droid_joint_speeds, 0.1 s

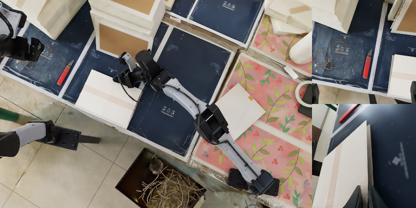R joints 56 169 145 -10 -44 24, 289 220 22, -24 88 -40, 71 -12 -69, 9. L joints 14 76 98 -85 6 12, 269 462 312, 46 0 -89, -1 -100 0, 98. Camera 50 -6 1062, 16 4 -99, 22 -97 0

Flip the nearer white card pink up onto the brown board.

[0.00, -0.01, -0.02, 0.01, 0.00, 0.00, 0.92, 0.00, 0.00, 0.00, 0.00, 0.00, 0.00, 0.00]
